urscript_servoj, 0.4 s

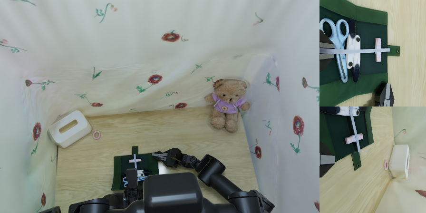R joints -3 -29 44 -91 -10 -2 28, 321 38 20, 29 88 -36, 95 -31 0, 0. L joints 5 59 -65 -144 72 10 81, 172 136 78, 48 1 -88, 2 -100 0, 10. Camera 9 30 1366, 40 -2 -92, -5 -100 0
servoj([-0.0443, -0.4980, 0.7725, -1.5829, -0.1695, -0.0357, 0.4909]) # right
rq_move(255) # right
servoj([0.0829, 1.0296, -1.1285, -2.5206, 1.2627, 0.1674, 1.4135]) # left
rq_move(231) # left

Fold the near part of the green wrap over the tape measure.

servoj([0.0271, 1.0269, -1.0830, -2.5418, 1.4285, 0.2196, 1.4567]) # left
rq_move(237) # left
